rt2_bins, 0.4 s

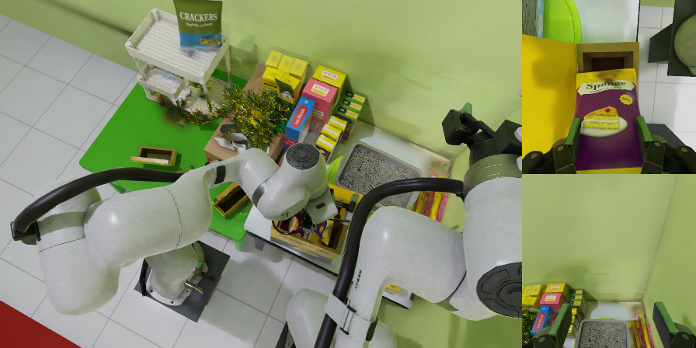R 370 -290 741, 91 0 -42, 0 -100 0, 91. L 254 -101 252, 1 -24 -97, -100 -8 1, 65. Camera -68 -78 1239, 35 17 -92, 43 -90 0

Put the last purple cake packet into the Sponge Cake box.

0 128 128 128 128 128 128 0 128 128 122 128 128 128 74
